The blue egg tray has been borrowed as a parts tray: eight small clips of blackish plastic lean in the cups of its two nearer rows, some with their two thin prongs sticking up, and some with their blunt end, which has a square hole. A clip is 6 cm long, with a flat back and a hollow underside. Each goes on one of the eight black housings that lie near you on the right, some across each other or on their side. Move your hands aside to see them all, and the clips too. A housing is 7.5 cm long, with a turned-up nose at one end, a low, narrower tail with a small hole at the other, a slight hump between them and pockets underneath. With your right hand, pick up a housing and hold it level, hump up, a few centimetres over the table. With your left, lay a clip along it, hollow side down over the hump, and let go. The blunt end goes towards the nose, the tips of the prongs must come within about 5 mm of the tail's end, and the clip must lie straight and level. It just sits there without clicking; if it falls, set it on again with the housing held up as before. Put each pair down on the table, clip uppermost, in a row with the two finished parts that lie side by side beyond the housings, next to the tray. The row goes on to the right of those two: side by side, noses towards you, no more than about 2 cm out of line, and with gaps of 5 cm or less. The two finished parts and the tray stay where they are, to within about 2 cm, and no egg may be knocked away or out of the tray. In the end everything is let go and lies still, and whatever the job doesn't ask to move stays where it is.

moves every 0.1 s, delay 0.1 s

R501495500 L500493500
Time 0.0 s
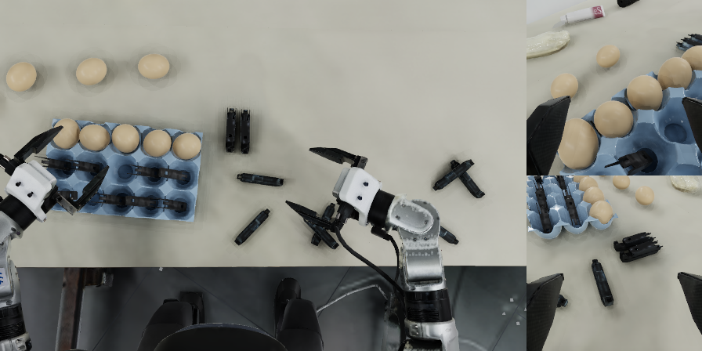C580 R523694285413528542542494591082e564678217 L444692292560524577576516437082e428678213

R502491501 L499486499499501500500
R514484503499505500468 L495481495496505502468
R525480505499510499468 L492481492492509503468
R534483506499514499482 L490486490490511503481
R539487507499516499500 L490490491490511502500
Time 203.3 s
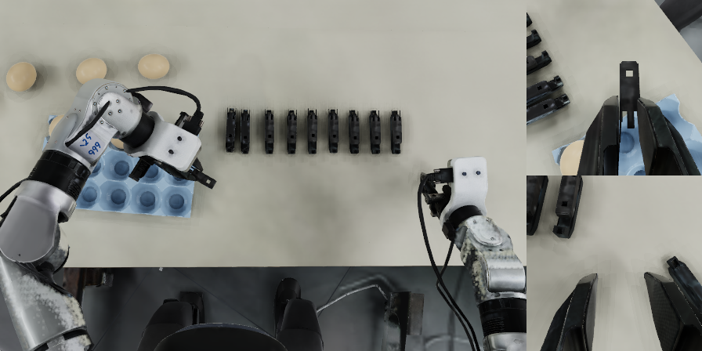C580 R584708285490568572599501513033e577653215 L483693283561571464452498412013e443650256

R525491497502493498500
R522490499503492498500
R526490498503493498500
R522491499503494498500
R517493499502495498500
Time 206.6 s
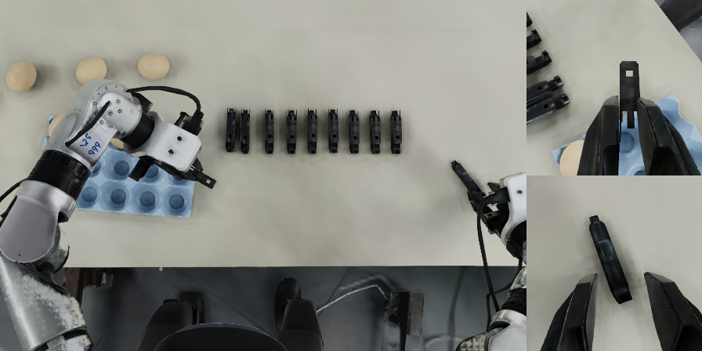C580 R601711281479568570596499529033e575658223 L483693283561571464452498412013e443650256

R500507498
R500504498 Le502495502
R498503499 Le502495502
R499503498499500500467
R498503499499500500467 L500502499
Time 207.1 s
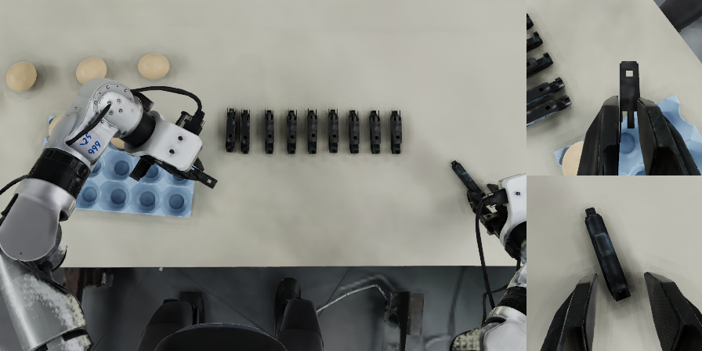C580 R601713281480568570596499529018e574660224 L484693283561571464451498413013e443649256

R498503499499500500482
R499502498499500500488
R500502498499500500488
R500502498499500500488
R500502498
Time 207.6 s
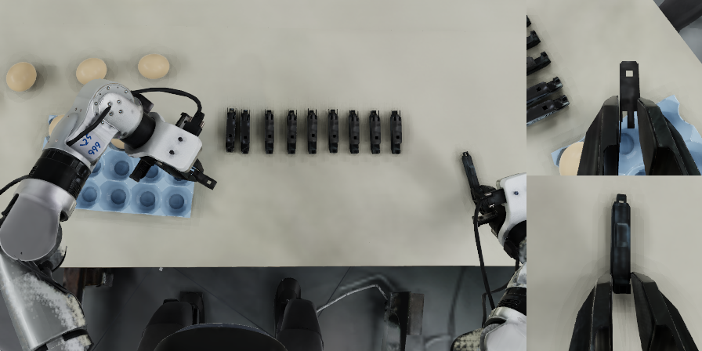C580 R601713281479569570595498530013e574660223 L484693282561571464451497413013e443649256

R500502499
R500502499
R500502499
R498498499
R497494499
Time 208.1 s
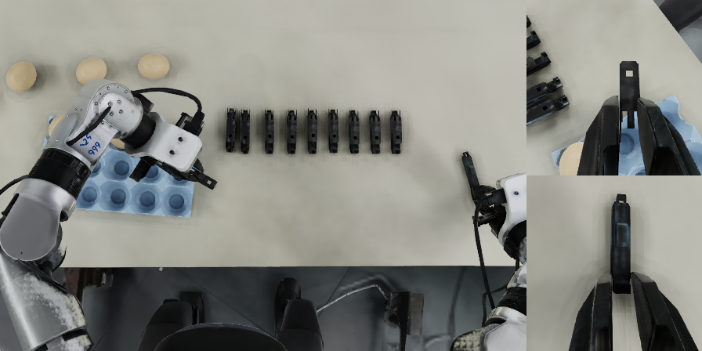C580 R601713281480569569595498530013e575659222 L484693282561571464451498413013e443649256

R484489498500496501490
R471485500501492501490
R459483503503488502490
R454483507505487502490
R455485507506488502490
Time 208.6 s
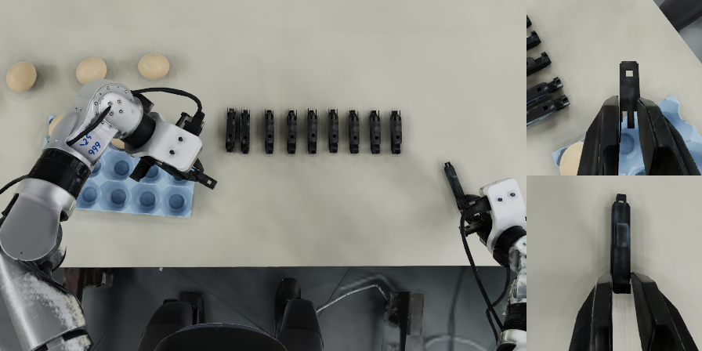C580 R592711277474572564592500538013e577654216 L484693283561571464451498413013e443649256

R455486506505488501490
R455486506505487501490
R455486505505487501490
R456488504504487501490 Le503495502
R456488503504488501490 Le503494502
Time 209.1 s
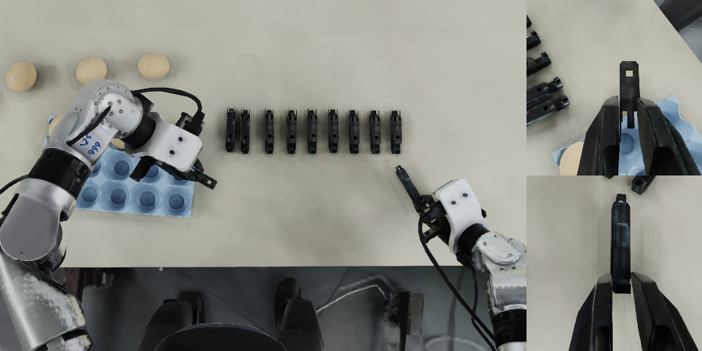C580 R571709276460571558583501556013e578648213 L484693283561571464451498413013e443648256

R456489502504487500490
R456489501504487500490 L499502499
R456490500503487500490
R457490500503487500490
R456491500503487500490 L506501498
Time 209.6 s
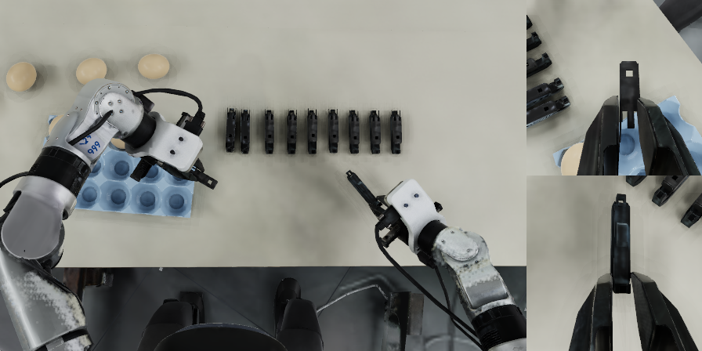C580 R552707276450570551572501570013e578648214 L484693282561571464451498413013e443647257

R456492499503487500490 L513501495
R456492498502487500490 L518502493
R459493498502487500490 L526503490
R460493497502488500490 L533504487
R463494497502489500490 L537505484
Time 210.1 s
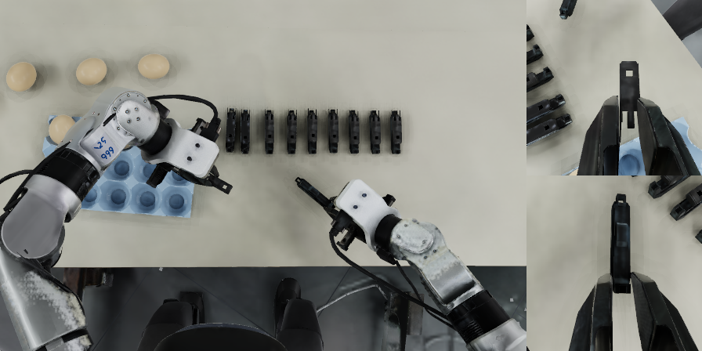C580 R534705275441569541558501582013e577652218 L493694280562570465452498412013e444646257

R475494499502492500490 L526504489
R483494501503495500490 L522505491
R488494502503496500490 L521504492501501501490
R487492503504496501490 L521504491
R489492504503496501490 L518503493
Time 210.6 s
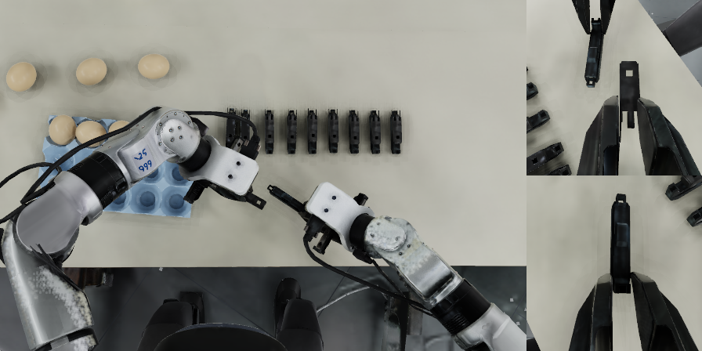C580 R526705273438570535551501586013e576655222 L504696275561570464452498412013e448646258

R490492504503497501490 L514503494
R491493504504497501490 L512502495
R493493504504498501490 L508500497
R494492505504498501490 L507501497
R495492505504499501490 L507502497
